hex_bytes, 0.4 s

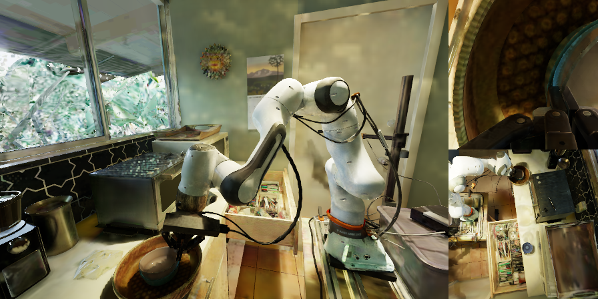R -153 426 464, -26 96 -5, -95 -27 -13, 4. Camera 495, -1 21 98, 100 4 0

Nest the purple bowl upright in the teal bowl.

7FB7F9800800800800FFF
